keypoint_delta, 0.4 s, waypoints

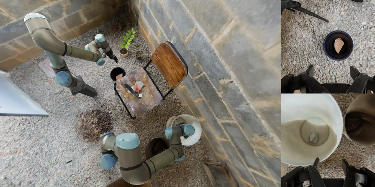R 315 1166 -104, -5 100 -4, -82 -6 -57, 57. L -297 1206 602, 20 96 -21, -76 29 58, 87. Camera 1620, -1 98 19, 100 1 0

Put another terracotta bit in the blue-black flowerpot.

R500500500504500503497499497 L632460431483495532464517491
